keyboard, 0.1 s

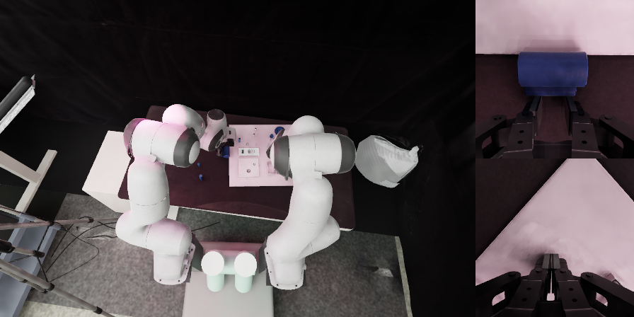R 302 1183 576, 0 100 0, -72 0 -70, 1. L -78 1183 667, 0 100 1, 3 1 -100, 24. Camera 1209, 2 88 47, 100 -2 0

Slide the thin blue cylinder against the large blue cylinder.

R> r6 x1 L> a2 r10
